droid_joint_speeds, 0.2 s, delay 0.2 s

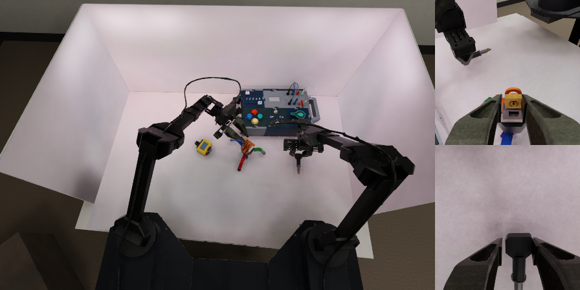R joints 3 23 28 -13 41 20, 352 -295 47, -3 -14 -99, -9 -99 14, 29. L joints -21 48 -17 -64 90 124, 374 -46 151, -54 -76 -37, -81 59 -1, 19. Camera -13 37 922, 42 2 -91, 4 -100 -1

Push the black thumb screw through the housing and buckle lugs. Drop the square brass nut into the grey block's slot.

[0.00, 0.00, 0.00, 0.00, 0.00, 0.00, 0.74, 0.00, 0.01, 0.01, 0.00, -0.01, 0.01, 0.91]
